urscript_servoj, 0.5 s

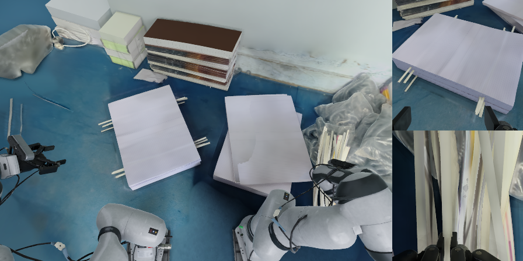R joints 64 -18 -133 -152 -19 172 -35, 230 -661 54, 22 -8 -97, -32 -95 0, 11. L joints -17 -58 72 -128 8 104 85, 274 594 368, 52 -50 -69, -70 -72 0, 89. Camera -86 21 1237, 47 0 -88, -1 -100 -1
servoj([1.1093, -0.3135, -2.3278, -2.6470, -0.3334, 2.9950, -0.6162]) # right
rq_move(223) # right
servoj([-0.2919, -1.0174, 1.2539, -2.2294, 0.1446, 1.8142, 1.4768]) # left
rq_move(0) # left

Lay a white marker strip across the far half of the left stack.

servoj([0.2355, -0.3380, -1.3917, -2.7377, -0.3407, 2.7015, -0.5560]) # right
rq_move(255) # right
